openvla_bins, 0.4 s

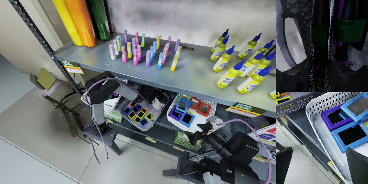R 295 197 555, -39 -46 80, 91 -32 26, 86. L 117 19 827, 62 5 78, -46 83 32, 25. Camera 700, 0 -62 -79

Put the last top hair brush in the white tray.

128 128 128 128 128 128 255 117 113 94 129 129 127 0
